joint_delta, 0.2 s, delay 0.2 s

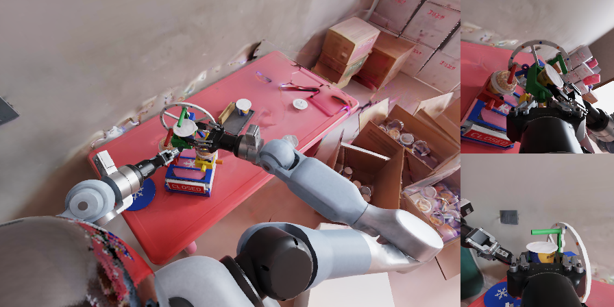R joints -108 35 70 127 62 -6 -18, 449 -279 277, 86 51 -10, 51 -86 0, 59. L joints -6 -63 41 -115 -127 14 -39, 420 -231 253, 30 -86 -41, -49 -51 71, 16. Camera -22 -100 883, 44 -33 -83, -59 -81 0

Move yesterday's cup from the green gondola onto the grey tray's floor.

R464542554495496496443460 L500500500500501500500484
